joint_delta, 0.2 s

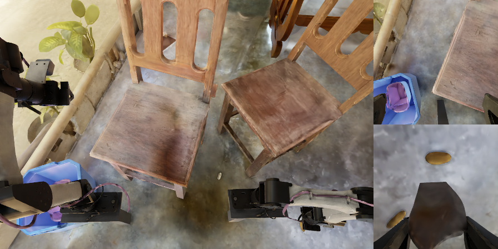R joints -99 174 71 25 0 -1, -53 -640 179, -3 -20 -98, -99 14 0, 48. L joints 13 73 91 -80 6 10, 270 355 815, 48 1 -88, 2 -100 0, 90. Camera -134 -44 1367, 47 -1 -88, -2 -100 0

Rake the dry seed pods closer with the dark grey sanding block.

R498565565501504503457
